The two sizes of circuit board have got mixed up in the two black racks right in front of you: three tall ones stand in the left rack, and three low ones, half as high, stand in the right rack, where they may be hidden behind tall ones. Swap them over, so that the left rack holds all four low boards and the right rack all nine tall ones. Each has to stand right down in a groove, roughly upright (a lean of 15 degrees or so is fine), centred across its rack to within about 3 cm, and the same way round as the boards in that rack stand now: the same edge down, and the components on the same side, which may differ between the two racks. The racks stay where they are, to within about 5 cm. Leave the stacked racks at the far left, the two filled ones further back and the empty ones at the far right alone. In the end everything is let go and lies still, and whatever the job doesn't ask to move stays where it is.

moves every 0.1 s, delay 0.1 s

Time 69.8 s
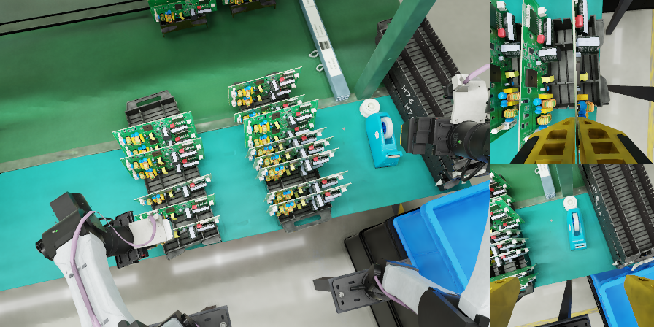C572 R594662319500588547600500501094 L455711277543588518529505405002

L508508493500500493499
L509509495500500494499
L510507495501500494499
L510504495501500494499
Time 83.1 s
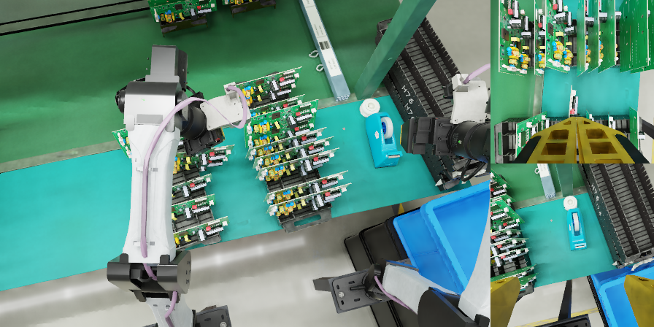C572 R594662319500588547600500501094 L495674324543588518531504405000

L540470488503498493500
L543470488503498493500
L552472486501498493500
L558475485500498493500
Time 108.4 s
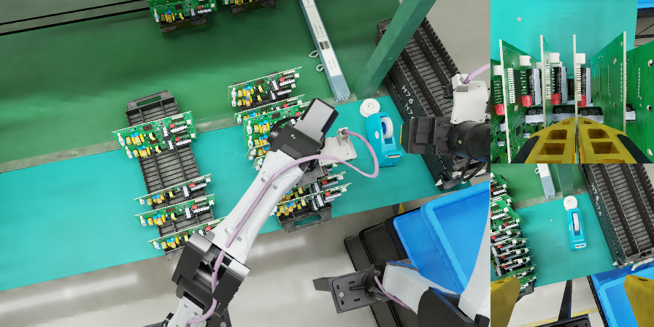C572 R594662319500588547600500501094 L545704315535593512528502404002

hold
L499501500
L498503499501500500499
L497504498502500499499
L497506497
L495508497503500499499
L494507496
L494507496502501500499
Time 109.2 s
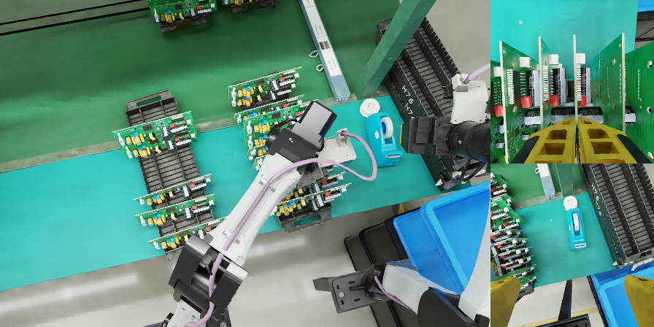C572 R594662319500588547600500501094 L545704315537592514528504404002

L494507496502501500499
L495506496
L495506497
L495506497
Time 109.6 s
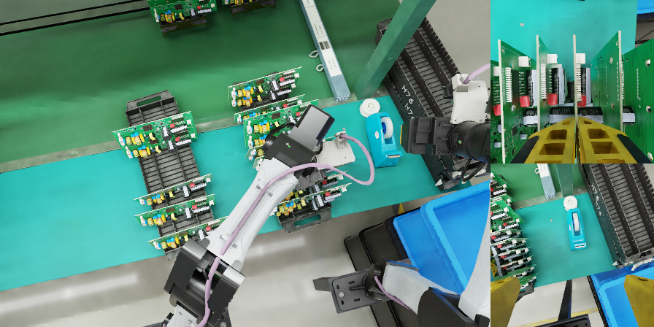C572 R594662319500588547600500501094 L545705315539591516528505404002

L495505497
L495505497
L495505497
L500500500500500500499
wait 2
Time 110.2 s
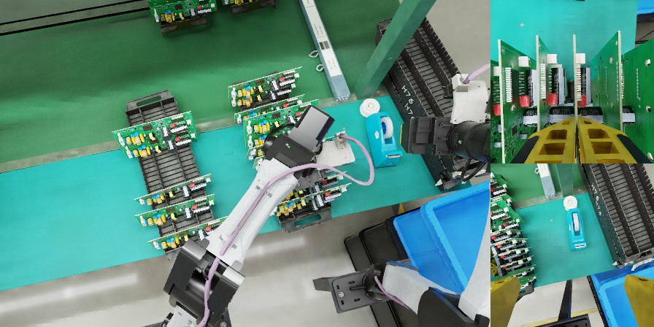C572 R594662319500588547600500501094 L545705315539591516528505404002

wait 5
L500500500500500500514
L500500500500500500507
hold
hold
L499498499
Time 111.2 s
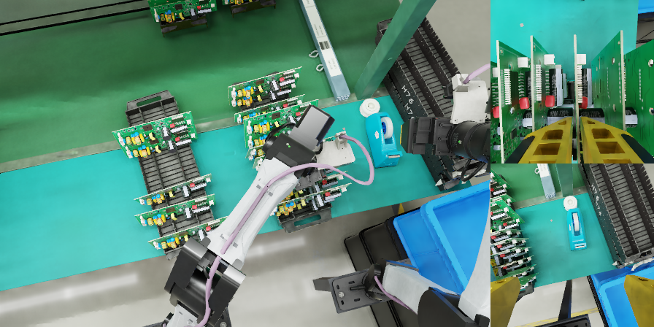C572 R594662319500588547600500501094 L545705315539591516527505404007

L499497499
L499498499
L499493499
L499489498
L499485498
L498485497
L498484495
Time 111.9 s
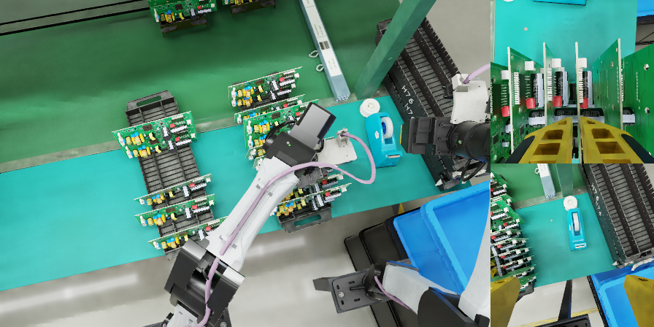C572 R594662319500588547600500501094 L546702316540590517527506404007

L498484494
L496482496
L494481497
L487482504500500500500
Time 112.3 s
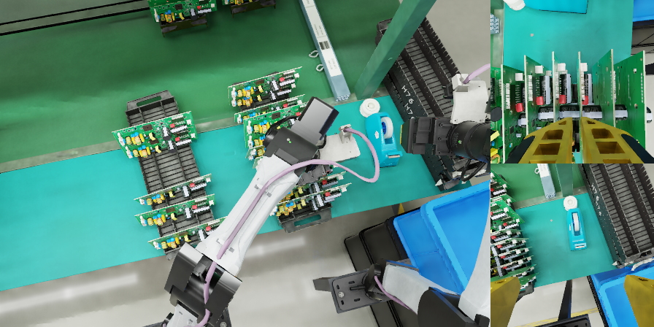C572 R594662319500588547600500501094 L546696316541590518528507404007

L479486512500500499500
L467491524501500498500
L462492534503501496500
L456496545506503495500
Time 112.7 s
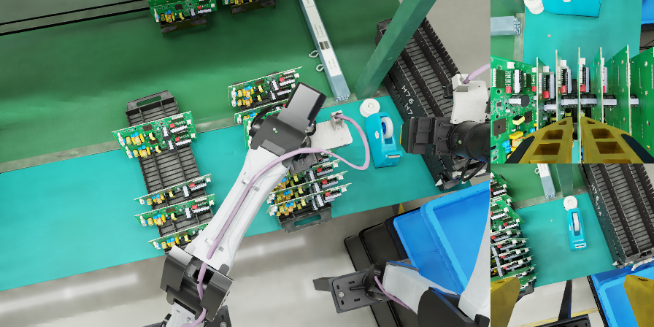C572 R594662319500588547600500501094 L541691321541588522529510405007

L452501551507504493500
L454506552508505493500
L459507551509506492500
L470508544509507492500
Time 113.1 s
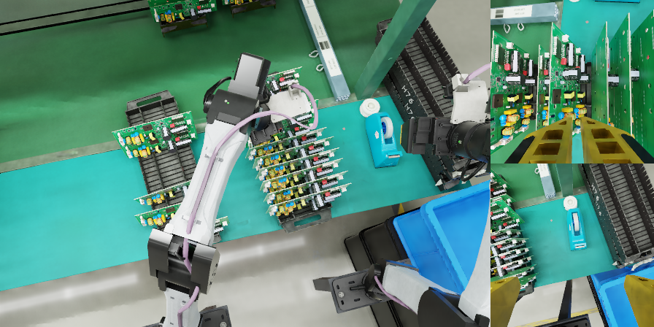C572 R594662319500588547600500501094 L521691340545584530533515407007

L478509538509507492500
L485511529507507493500
L488512525505506494500
L493513519503505495500
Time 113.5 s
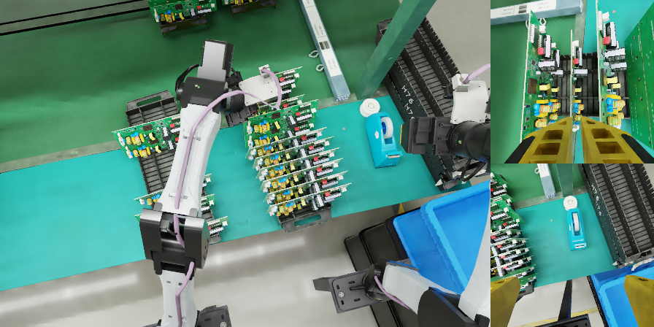C572 R594662319500588547600500501094 L511695352550580534531520407007

L495514515501504495500
L498516509499503496500
L501518506498502496500
L502518503497502497500
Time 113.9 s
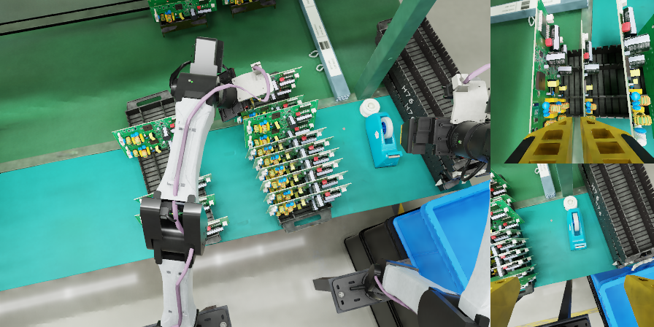C572 R594662319500588547600500501094 L509700357552579533530520407007

L503518501496502497500
L502519500496501497500
L502519500496501498500
L501517500496501498500
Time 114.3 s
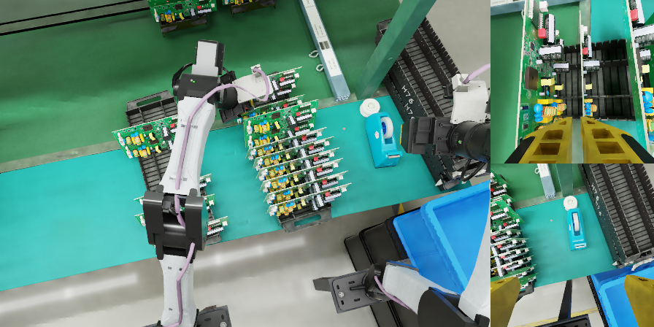C572 R594662319500588547600500501094 L509705358552580531529517406007

L501519499495501498500
L501516499496501498500
L501510499497501497500
L501503499499501497500
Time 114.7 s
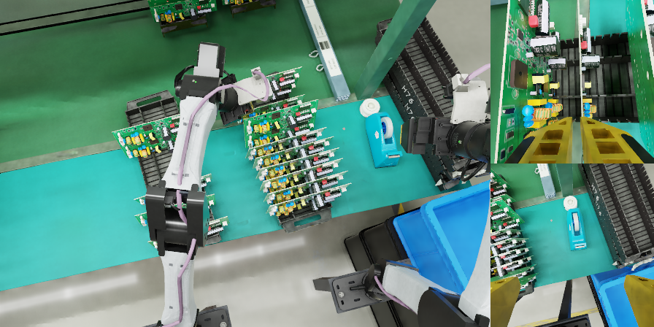C572 R594662319500588547600500501094 L509709358552581528529514405007

L501502499499501497500
L501502499499501497500
L501502499499501497500
L501502499
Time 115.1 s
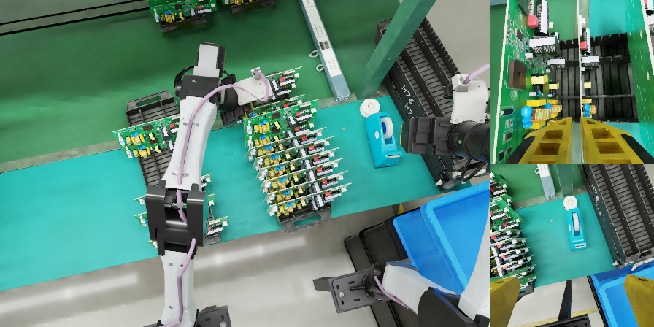C572 R594662319500588547600500501094 L509709358553580528529514405007

L501503499
L501504499
L500504499
L500504499
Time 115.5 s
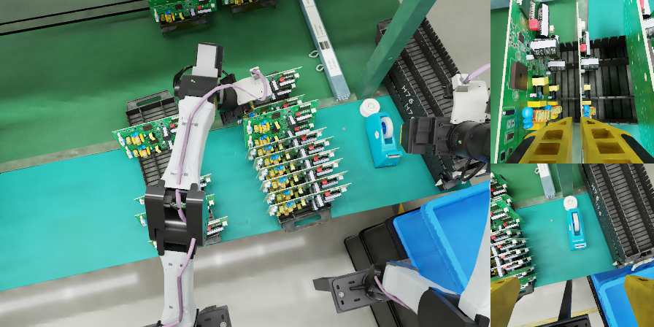C572 R594662319500588547600500501094 L509709358554579528529513405007

L500503498
L499503499
L500502499
hold
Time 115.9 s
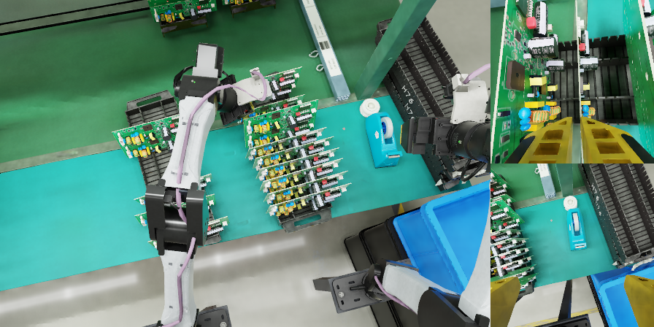C572 R594662319500588547600500501094 L509710358554579527529513405007

hold
L498503499500500501507
L497506499500500500507
L497505499
L496504500
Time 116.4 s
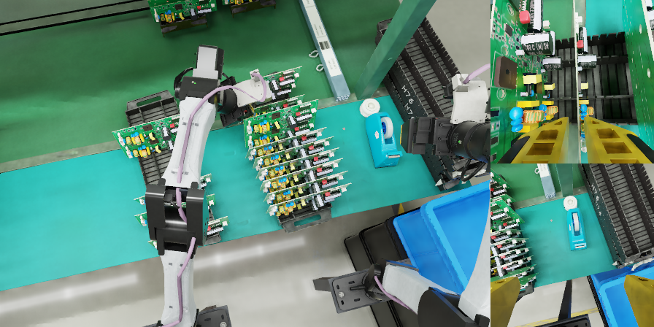C572 R594662319500588547600500501094 L509712357554580526529511405013

L496501502
L497498502
L499494502
L500492502
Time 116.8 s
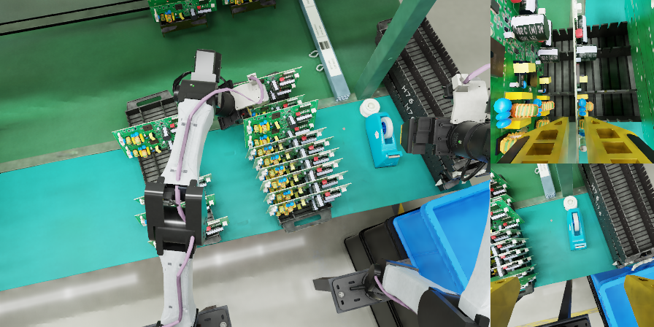C572 R594662319500588547600500501094 L508715357554580525529511405013

L501492502
L501492501
L501492502
L501492502
L500492501
L500493501
L500493501
L500493501
L500494500
L500494500
L500494500
L500495500
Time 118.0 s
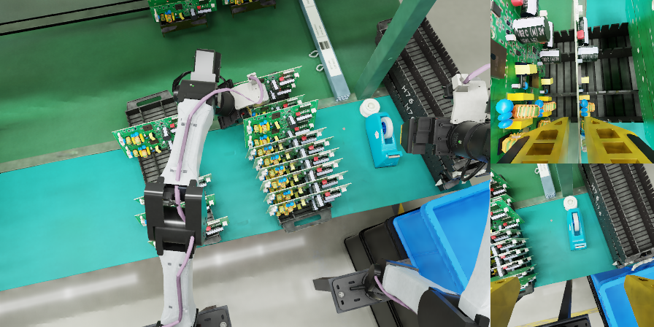C572 R594662319500588547600500501094 L508714357554580526529512405013

L500497500
hold
hold
hold
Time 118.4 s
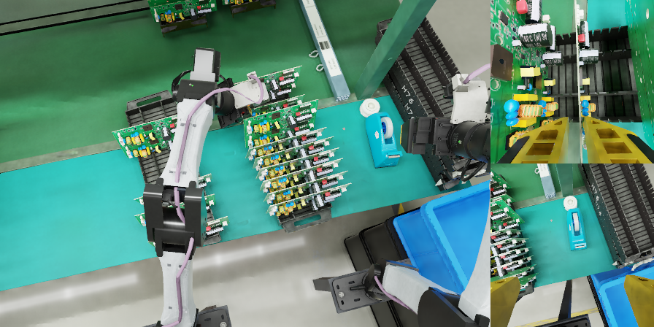C572 R594662319500588547600500501094 L508713357555579527529513405013

L500505500498500500500
L500508499
L500508499
L500511499497500501500
L500514499496500501500
L500514499496500501500
L500515499496500501500
L500517499496500501500
L500517499496500501500
L500517499496500501500
L500517499496500501500
L500517499496500501500
L500517499496500501500
L500514499496500501500
L500508499
hold
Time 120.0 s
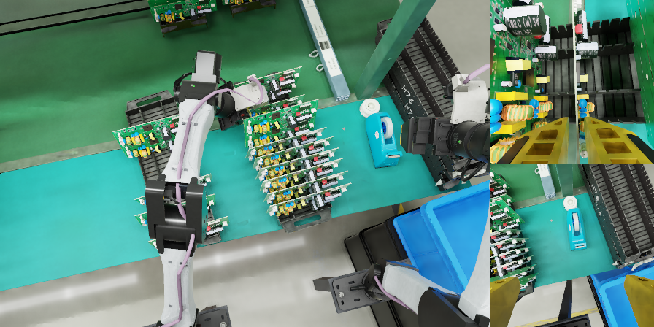C572 R594662319500588547600500501094 L508717357554580524529510405013

L500496501
L500496501
L500497500
hold
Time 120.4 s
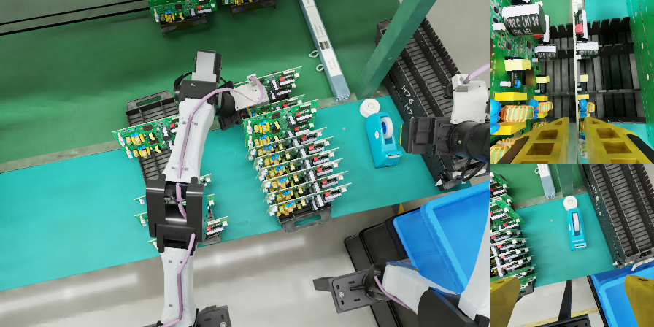C572 R594662319500588547600500501094 L508717357554581524529509405013

hold
hold
L500500499500499500487
L500500499500499500487
L499500500
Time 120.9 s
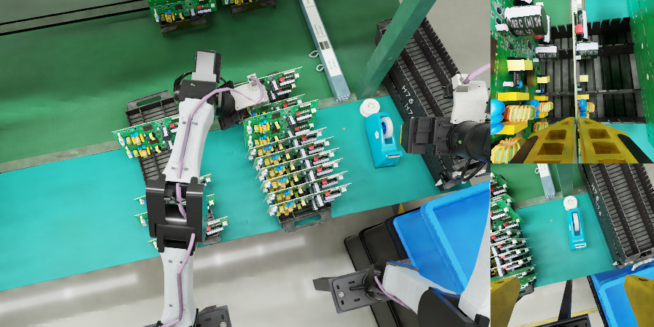C572 R594662319500588547600500501094 L508717357554581524529509405003

L499501500
hold
hold
L500495500
L500491500
